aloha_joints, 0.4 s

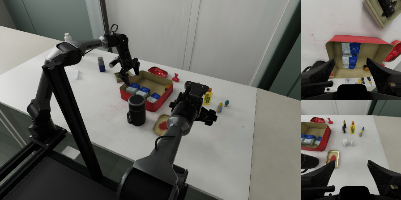R joints 1 47 -36 0 45 0, 228 -296 195, 64 0 -76, 0 -100 0, 97. L joints -22 124 -110 -13 73 -107, 432 96 110, 5 -22 -97, 100 -2 6, 95. Camera -285 -358 703, 67 32 -67, 43 -90 0
[-0.387, 2.168, -1.922, -0.228, 1.279, -1.875, 0.96, 0.022, 0.812, -0.635, -0.003, 0.782, 0.006, 0.97]

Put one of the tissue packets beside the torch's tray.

[-0.386, 2.179, -1.929, -0.213, 1.262, -1.882, 0.96, 0.022, 0.812, -0.635, -0.003, 0.782, 0.006, 0.97]
